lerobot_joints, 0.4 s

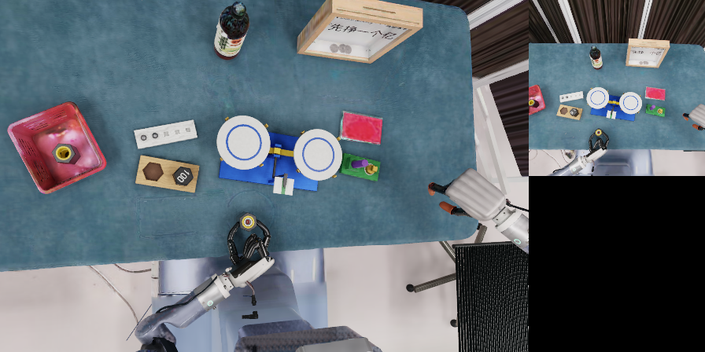R joints 35 -49 -12 -76 -116 67 22, 325 -376 151, -19 18 -97, 72 69 -1, 28, tips -13 97 122, -27 126 139, -29 76 89, -43 78 74, -58 79 61. L joints 10 -124 -36 -53 8 -65 255, 277 73 49, 92 5 -38, 5 -100 -1, 40, tips 7 91 124, 26 125 144, 23 80 76, 40 82 68, 57 81 60. Camera 350 246 894, 5 -25 -97, -3 -97 25
{"right_j1.pos": 35.0, "right_j2.pos": -49.1, "right_j3.pos": -12.0, "right_j4.pos": -76.4, "right_j5.pos": -115.8, "right_j6.pos": 67.2, "right_j7.pos": 21.6, "right_grip.pos": 27, "right_thumb_x.pos": -13.1, "right_thumb_y.pos": 96.9, "right_thumb_z.pos": 121.7, "right_index_x.pos": -26.6, "right_index_y.pos": 126.0, "right_index_z.pos": 138.8, "right_middle_x.pos": -29.3, "right_middle_y.pos": 75.8, "right_middle_z.pos": 89.5, "right_ring_x.pos": -42.8, "right_ring_y.pos": 77.5, "right_ring_z.pos": 73.5, "right_little_x.pos": -57.8, "right_little_y.pos": 78.7, "right_little_z.pos": 61.2, "left_j1.pos": 10.0, "left_j2.pos": -123.6, "left_j3.pos": -35.7, "left_j4.pos": -52.6, "left_j5.pos": 8.0, "left_j6.pos": -65.0, "left_j7.pos": 255.3, "left_grip.pos": 38, "left_thumb_x.pos": 7.0, "left_thumb_y.pos": 91.4, "left_thumb_z.pos": 124.4, "left_index_x.pos": 26.0, "left_index_y.pos": 125.2, "left_index_z.pos": 144.1, "left_middle_x.pos": 23.4, "left_middle_y.pos": 80.4, "left_middle_z.pos": 76.4, "left_ring_x.pos": 39.9, "left_ring_y.pos": 81.6, "left_ring_z.pos": 68.3, "left_little_x.pos": 56.7, "left_little_y.pos": 80.7, "left_little_z.pos": 60.1}

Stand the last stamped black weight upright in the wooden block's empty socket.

{"right_j1.pos": 35.0, "right_j2.pos": -49.1, "right_j3.pos": -12.0, "right_j4.pos": -76.4, "right_j5.pos": -115.8, "right_j6.pos": 67.2, "right_j7.pos": 21.6, "right_grip.pos": 31, "right_thumb_x.pos": -13.0, "right_thumb_y.pos": 97.1, "right_thumb_z.pos": 121.4, "right_index_x.pos": -26.6, "right_index_y.pos": 125.5, "right_index_z.pos": 138.7, "right_middle_x.pos": -29.3, "right_middle_y.pos": 75.8, "right_middle_z.pos": 89.5, "right_ring_x.pos": -42.8, "right_ring_y.pos": 77.5, "right_ring_z.pos": 73.5, "right_little_x.pos": -57.8, "right_little_y.pos": 78.7, "right_little_z.pos": 61.2, "left_j1.pos": 11.9, "left_j2.pos": -120.7, "left_j3.pos": -34.7, "left_j4.pos": -59.6, "left_j5.pos": 8.0, "left_j6.pos": -61.3, "left_j7.pos": 254.4, "left_grip.pos": 0, "left_thumb_x.pos": 7.0, "left_thumb_y.pos": 91.4, "left_thumb_z.pos": 124.4, "left_index_x.pos": 26.0, "left_index_y.pos": 125.2, "left_index_z.pos": 144.1, "left_middle_x.pos": 23.4, "left_middle_y.pos": 80.4, "left_middle_z.pos": 76.4, "left_ring_x.pos": 39.9, "left_ring_y.pos": 81.6, "left_ring_z.pos": 68.3, "left_little_x.pos": 56.7, "left_little_y.pos": 80.7, "left_little_z.pos": 60.1}
